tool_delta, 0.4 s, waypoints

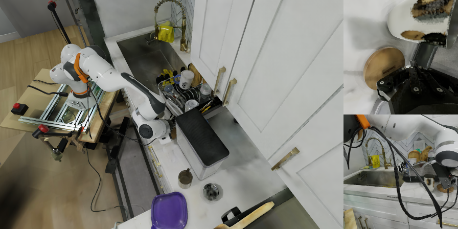R 11 1060 653, 39 73 57, 37 -68 63, 2. Camera 1092, 0 83 56, 100 1 0

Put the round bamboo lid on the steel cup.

R503501500500500502499
